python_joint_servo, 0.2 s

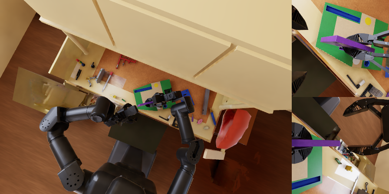R joints -76 -11 78 -46 -27 -7 88, 484 59 107, -44 58 -68, 81 59 -1, 12. L joints -73 59 -66 -123 125 68 48, 394 125 118, 33 -31 -89, -69 -72 0, 84. Camera 413 46 1126, 11 4 -99, 38 -93 0
right.servo_j([-1.329, -0.186, 1.358, -0.799, -0.474, -0.114, 1.536])
right.gripper.move(0.012)
left.servo_j([-1.272, 1.032, -1.150, -2.138, 2.185, 1.181, 0.839])
left.gripper.move(0.084)

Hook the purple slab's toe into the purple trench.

right.servo_j([-1.327, -0.202, 1.360, -0.832, -0.475, -0.098, 1.526])
right.gripper.move(0.000)
